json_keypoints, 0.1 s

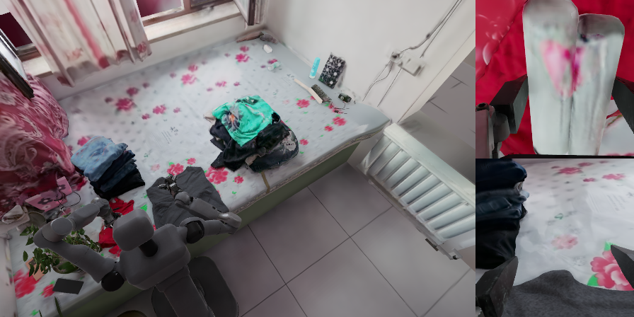R 543 -229 156, 95 11 -29, 11 -99 1, 88. L 430 178 64, 6 2 -100, -21 98 1, 68. Camera -528 -175 1701, 49 -31 -82, -54 -84 0
{"right": {"points": [428.8, -241.6, 190.3, 536.9, -175.0, 155.5, 549.2, -282.5, 156.5]}, "left": {"points": [422.6, 175.2, 184.0, 420.6, 220.9, 64.7, 439.4, 135.1, 63.8]}}

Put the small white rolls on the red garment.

{"left": {"points": [458.4, 170.5, 167.9, 460.4, 208.4, 48.4, 473.9, 137.0, 48.0]}}
